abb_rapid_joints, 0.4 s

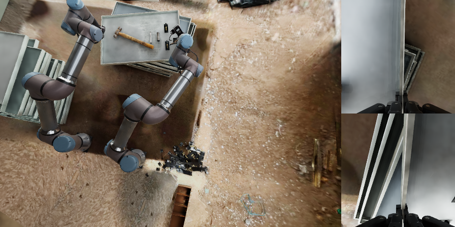R joints 70 -34 36 -123 -67 -32, 982 -335 237, 59 21 -78, -34 94 0, 4. L joints 81 -40 35 -90 -87 -27, 853 265 222, 10 3 -99, -34 94 0, 4. Camera 283 -453 1211, 13 4 -99, 28 -96 0
T_ROB_R: MoveAbsJ [70.3,-33.9,35.8,-122.9,-66.7,-32.2], vmax, fine, tool0;
T_ROB_R: g_MoveTo 3.9;
T_ROB_L: MoveAbsJ [81.4,-40.1,34.6,-89.7,-87.2,-27.4], vmax, fine, tool0;
T_ROB_L: g_MoveTo 4.1;

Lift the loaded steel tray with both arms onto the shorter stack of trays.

T_ROB_R: MoveAbsJ [70.3,-33.8,36.0,-122.9,-66.9,-32.2], vmax, fine, tool0;
T_ROB_R: g_MoveTo 0.3;
T_ROB_L: MoveAbsJ [81.5,-40.3,34.8,-89.9,-87.2,-27.3], vmax, fine, tool0;
T_ROB_L: g_MoveTo 0.3;
